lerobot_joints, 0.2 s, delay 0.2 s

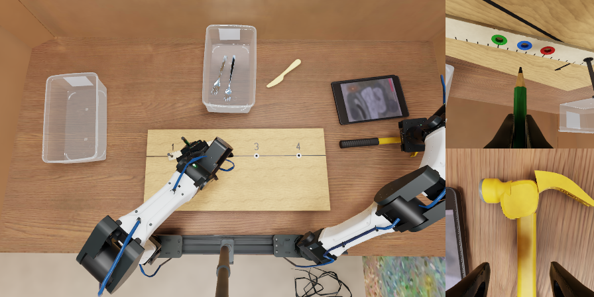R joints -42 127 102 -47 2 43, 357 -603 67, 18 -23 -96, -98 -8 -17, 50. L joints -39 93 56 -35 -39 113, 320 122 105, 57 33 -75, -54 84 -4, 10. Camera 145 0 919, 20 2 -98, 0 -100 -2
{"right_j1.pos": -42.5, "right_j2.pos": 127.1, "right_j3.pos": 102.0, "right_j4.pos": -47.3, "right_j5.pos": 2.1, "right_j6.pos": 43.0, "right_grip.pos": 53, "left_j1.pos": -39.2, "left_j2.pos": 92.6, "left_j3.pos": 55.8, "left_j4.pos": -34.7, "left_j5.pos": -38.9, "left_j6.pos": 112.9, "left_grip.pos": 11}

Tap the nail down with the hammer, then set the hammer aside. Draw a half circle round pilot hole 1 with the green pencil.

{"right_j1.pos": -35.8, "right_j2.pos": 111.6, "right_j3.pos": 78.3, "right_j4.pos": -38.7, "right_j5.pos": -4.6, "right_j6.pos": 27.2, "right_grip.pos": 54, "left_j1.pos": -17.9, "left_j2.pos": 100.6, "left_j3.pos": 75.9, "left_j4.pos": -56.9, "left_j5.pos": -9.3, "left_j6.pos": 112.5, "left_grip.pos": 0}
